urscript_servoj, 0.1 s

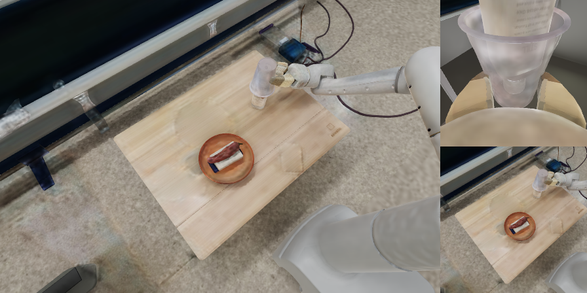R joints -28 81 39 60 -96 -71 40, 638 -163 192, 47 81 34, -87 50 0, 67. Camera 241 413 900, 35 -29 -89, -64 -77 0
servoj([-0.4916, 1.4083, 0.6835, 1.0433, -1.6840, -1.2453, 0.6974])
rq_move(127)

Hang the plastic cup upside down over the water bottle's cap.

servoj([-0.4891, 1.4183, 0.6816, 1.0358, -1.6865, -1.2485, 0.6919])
rq_move(133)
